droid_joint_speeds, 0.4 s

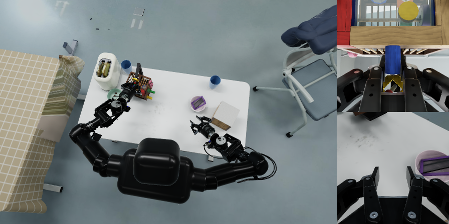R joints 56 -60 -14 107 70 14 4, 355 -179 146, 58 60 -55, 72 -70 0, 48. L joints -41 41 -37 -94 -81 17 -28, 530 224 214, 86 -20 -47, 23 97 -1, 23. Camera 10 -71 1444, 28 5 -96, 14 -99 -1

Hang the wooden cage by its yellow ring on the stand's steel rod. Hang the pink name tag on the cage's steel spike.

[0.00, 0.00, 0.00, 0.00, 0.00, 0.00, 0.00, 0.45, 0.00, -0.01, 0.00, 0.01, 0.00, 0.01, 0.01, 0.89]
